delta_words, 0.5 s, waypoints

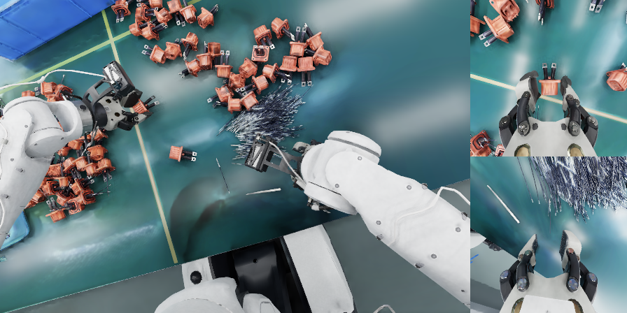R 5 667 33, -25 96 10, 37 0 93, 45. L -382 668 181, 44 83 34, 58 3 -81, 41. Camera 713, -21 98 7, 98 21 0

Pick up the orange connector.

R right 0 close 1 L right 10 down 16 near 12 tipnear 8 cw 6 tipleft 11 close 41
